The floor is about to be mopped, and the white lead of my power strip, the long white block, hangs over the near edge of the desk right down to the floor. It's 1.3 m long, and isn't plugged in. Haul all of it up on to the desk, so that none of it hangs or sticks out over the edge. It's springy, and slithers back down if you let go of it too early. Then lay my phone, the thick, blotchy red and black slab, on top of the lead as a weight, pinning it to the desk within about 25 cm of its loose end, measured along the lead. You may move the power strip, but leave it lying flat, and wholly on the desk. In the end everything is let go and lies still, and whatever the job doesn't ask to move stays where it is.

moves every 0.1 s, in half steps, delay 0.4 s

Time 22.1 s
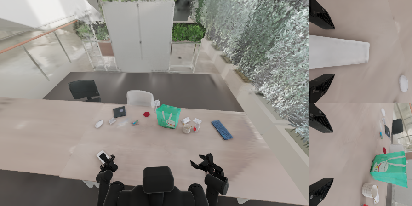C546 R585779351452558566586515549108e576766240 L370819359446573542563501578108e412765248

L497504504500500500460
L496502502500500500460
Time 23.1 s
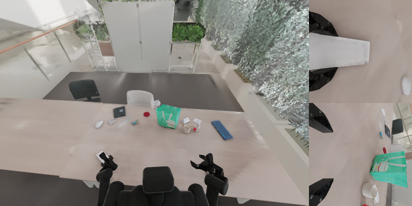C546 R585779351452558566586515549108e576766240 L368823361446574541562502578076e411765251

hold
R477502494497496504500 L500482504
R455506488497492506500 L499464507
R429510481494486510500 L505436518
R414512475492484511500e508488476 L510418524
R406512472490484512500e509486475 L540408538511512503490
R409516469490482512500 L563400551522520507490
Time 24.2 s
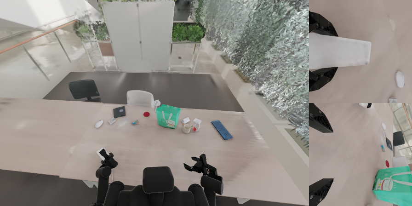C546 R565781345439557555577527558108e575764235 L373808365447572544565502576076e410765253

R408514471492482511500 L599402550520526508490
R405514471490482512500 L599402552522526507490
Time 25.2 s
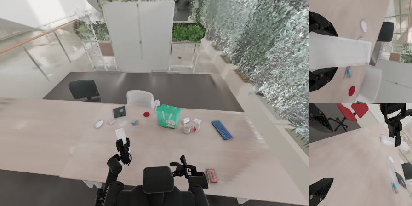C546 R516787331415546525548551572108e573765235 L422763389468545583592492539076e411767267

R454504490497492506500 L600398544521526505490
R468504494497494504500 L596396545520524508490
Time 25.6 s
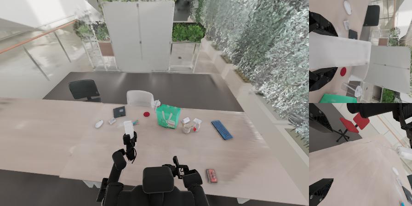C546 R500790326409540513536558573108e572766239 L442744398481532593597494522076e414766282

R506504503 L575384531522524507490
R505502504 L567382528522522507490
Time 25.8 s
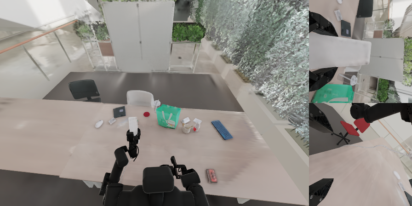C546 R496790325408538510533559574108e571767240 L451735403489526596599495513076e415764290

R503502505 L560374523523514501490
R502502504 L552370518525508496490
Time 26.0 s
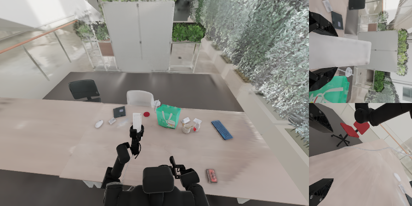C546 R494790324408538509531560574108e572767241 L461725407497520598600497503076e417761299

R502502504e517496502 L544366511527506495490
Re520494503 L538362507529504494490
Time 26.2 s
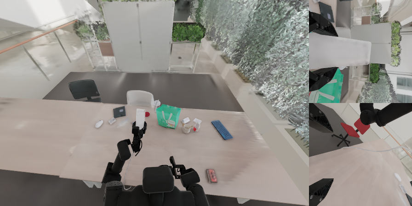C546 R494790324408538509531560574108e573767241 L468715410505513599600500495076e418757306

R505502502 L530356502529504494490
L526354498526504493490
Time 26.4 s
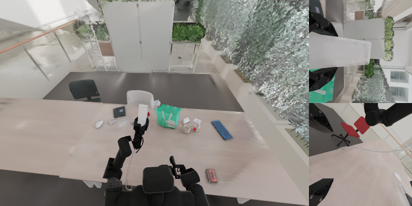C546 R494790324408538509532560574108e573767241 L473703412509505599600501491076e419753313

L519348497526504493490
L520348494529504494490e505428549
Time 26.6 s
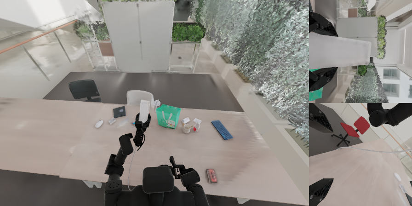C546 R494790325408538509532560573108e574767241 L477691413511497599599500489076e422749319

L517348493529504494490e500424543
Re519494501 L517352493527504495490
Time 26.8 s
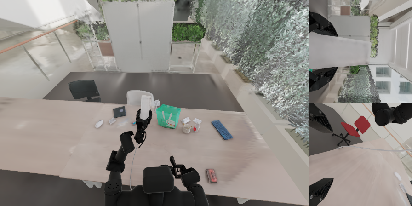C546 R495790325408539509532560574108e575766242 L480677414512488598599499488076e424744324

Re519494501 L516350492527504495490
R503504501 L518350491526504493490
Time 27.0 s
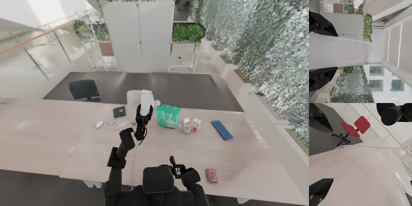C546 R495790325408538509532560574108e575766242 L482663414513479597599498486076e426738329

L518350491526504493490
L518350491527504495490e508414523
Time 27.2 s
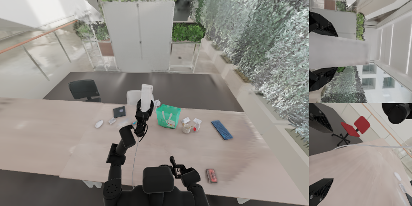C546 R495790325408538509532560574108e576766242 L484649414514470594599498485076e426731333

L517352489527504495490e505412518
L515352490527504495490
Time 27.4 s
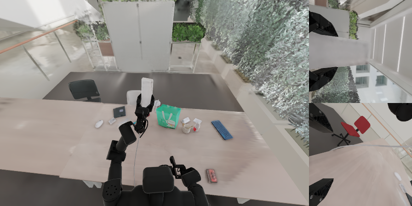C546 R495790325408539509532560574108e577766242 L486635413515462591599498483076e428723336

Re516494501 L518354491527504495490
Re517494502 L518354491527504495490
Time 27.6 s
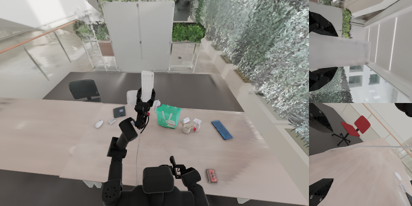C546 R495790325408539509532560574108e577766242 L488620413515454587598497481076e430716339

L517354489526504493490
L517354489524504494490e529400494
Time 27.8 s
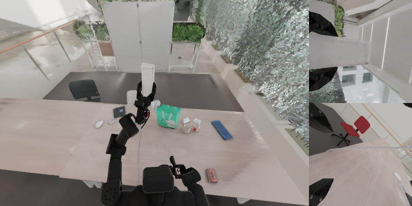C546 R495790325408538509532560574108e578766242 L489606413516446583598498480076e430707341

L519364488523504497490e527400486
L514370488523502497490
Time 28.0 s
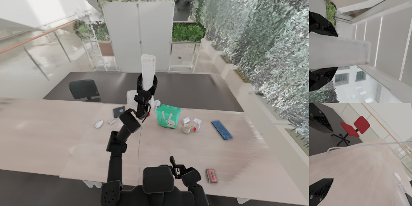C546 R495790325408538509532560574108e579765242 L491592412516439577598498478076e433699342

L514392488520502496490
L511412490516502496490
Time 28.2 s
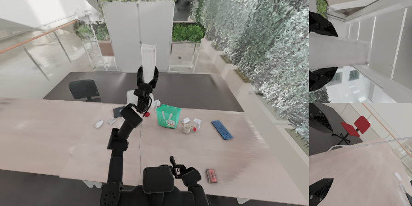C546 R495790325408539509532560574108e579765243 L492578412516432572597498476076e437691342

L508438494510502497490e517440477
L505454493508500498490e505450479
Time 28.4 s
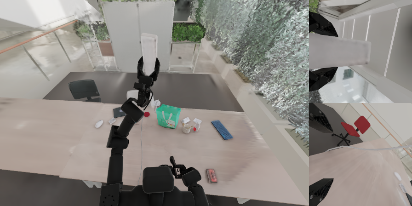C546 R495790325408538509532560574108e579765243 L494565412516426566597498475076e440681341

Re512496501 L502474490505498502490
Re512496501 L501490493
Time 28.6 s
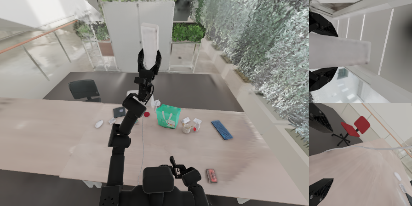C546 R495790325408538509532560574108e579765243 L495555411515422561597499474076e444674339

L503496494
L503496494
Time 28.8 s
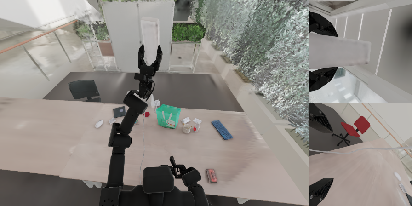C546 R495790325408538509532560574108e580765243 L496550411515420559596498473076e446669337

L503496494
L503496494
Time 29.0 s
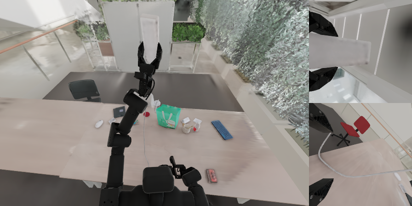C546 R495790325408538509532560574108e580765243 L495548411515420558597499474076e446667336

L503496494
L503496496
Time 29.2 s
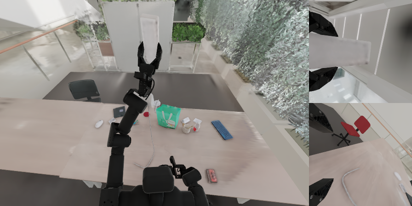C546 R495790325408539509532560574108e581765243 L495548411515420558597499474076e446667336

hold
hold
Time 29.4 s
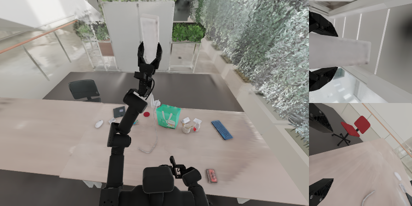C546 R495790325408538509532560574108e581765243 L495548411515420558597499474076e446667336

hold
hold
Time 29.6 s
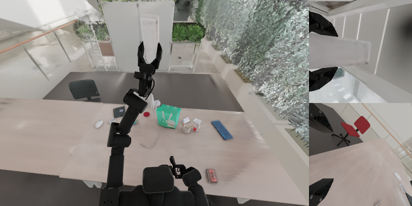C546 R495790325408538509532560574108e581765243 L496548410515420558596499474076e446666336

hold
hold
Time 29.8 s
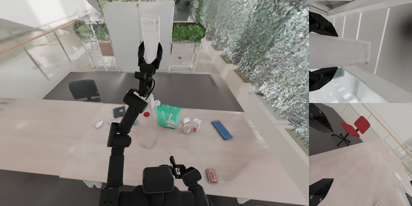C546 R495790325408538509532560574108e581765243 L496548410515420557596499474076e446666336

hold
hold
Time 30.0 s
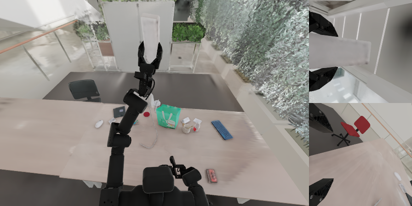C546 R495790325408538509532560574108e581765243 L496548410515420557596499474076e446666336

hold
hold
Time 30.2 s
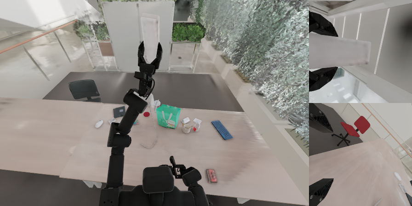C546 R495790325408538509532560574108e581765243 L496548410515420557596499474076e446666336

hold
hold
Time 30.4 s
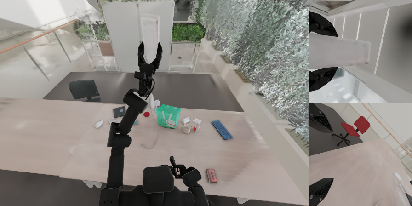C546 R495790325408538509532560574108e581765243 L496548410515420557596499474076e446666336

hold
hold
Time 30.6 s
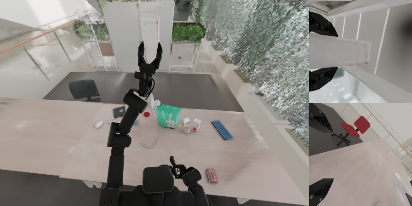C546 R495790325408538509532560574108e581765243 L496548410515420557596499474076e446666336

hold
hold
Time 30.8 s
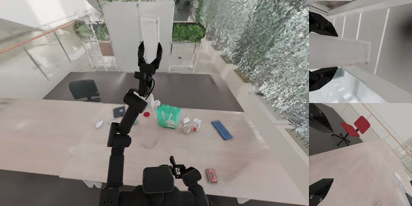C546 R495790325408538509532560574108e581765243 L496548410515420557596499474076e446666336

hold
hold
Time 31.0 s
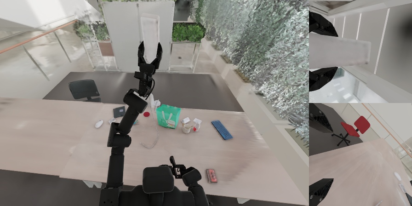C546 R495790325408538509532560574108e581765243 L496548410515420557596499474076e446666336

hold
hold
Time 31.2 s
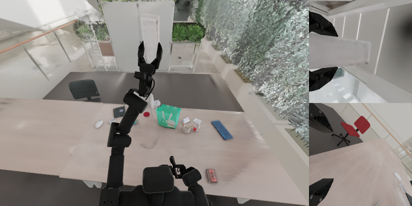C546 R495790325408538509532560574108e581765243 L496548410515420557596499474076e446666336

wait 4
R503504532500512496472
R508508563501524488472
R510510601501536481476
R512508625504542478488
R511502637504546478500
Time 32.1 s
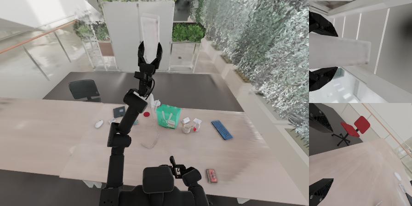C546 R495791326409539510534560573107e580765244 L496548410515420557596499474076e446666336

R510506635501546477500
R505506635502546478500e427510581
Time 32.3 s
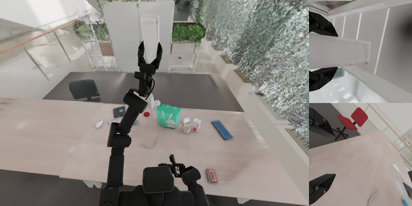C546 R497793333413545519545557569087e575767246 L496548410515420557596499474076e446666336

R503504634504546478500e467502587
R516512643502550474500
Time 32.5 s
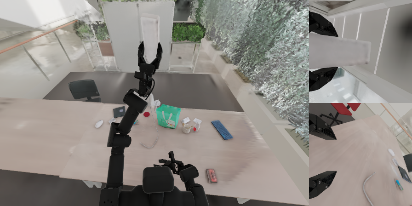C546 R499795347422553534561551560080e567770251 L496548410515420557596499474076e446666336

R520514654501554472500e498488612
R517514656500554470500e495482620
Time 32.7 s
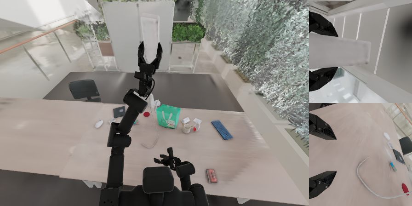C546 R501796360434559546574545549080e558772258 L496548410515420557596499474076e446666336

R517516649500552470500e493472624
R509510620501538477500
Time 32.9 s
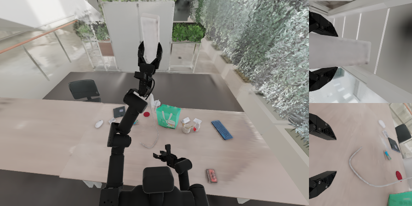C546 R502797371445563555584539539080e555773266 L496548410515420557596499474076e446666336

R503508591500528482500
R500504564501520488500
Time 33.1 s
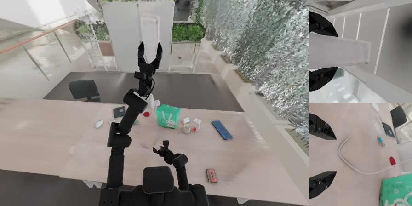C546 R504799385462567564592531523080e554772275 L496548410515420557596499474076e446666336

R495500546502512490500
R496500522500506496500
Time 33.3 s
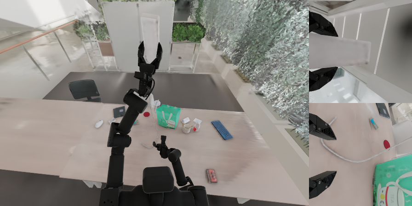C546 R507801400481569569598521505080e554769286 L496548410515420557596499474076e446666336

R495498507
hold
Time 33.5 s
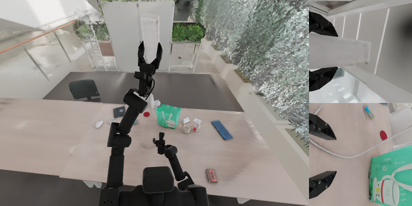C546 R508802408492570571599516495080e552766293 L496548410515420557596499474076e446666336

hold
hold
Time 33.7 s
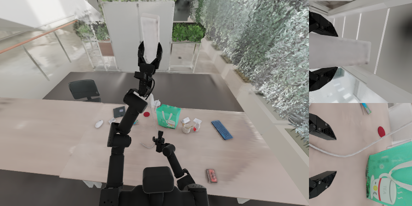C546 R508802411497570571599513492080e552764297 L496548410515420557596499474076e446666336

hold
R497516515500500500480
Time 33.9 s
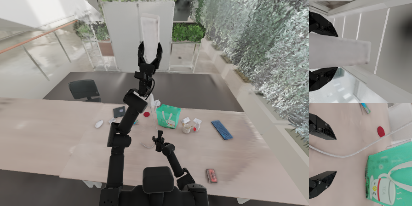C546 R508802412497570571599513491080e552764298 L496548410515420557596499474076e446666336

R498530530500500500480
R499544546499500498484
R500552556502500499493e508470550
R500548552e507468548
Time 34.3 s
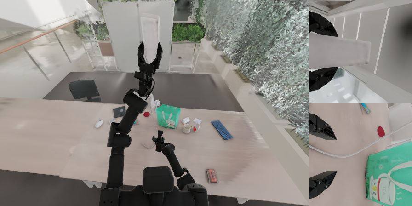C546 R508802413497570571599513491079e552764299 L496548410515420557596499474076e446666336

R508542545
R503528535
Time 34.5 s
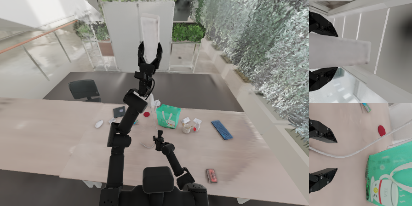C546 R507806416497571571599513491064e551762301 L496548410515420557596499474076e446666336

R500520525
R498508513500498500460e504484520
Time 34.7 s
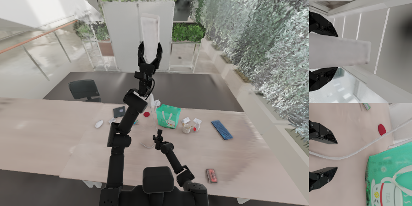C546 R507811421497570571599514491061e552760305 L496548410515420557596499474076e446666336

R498502505499498498460e509490513
R505498504501500497460
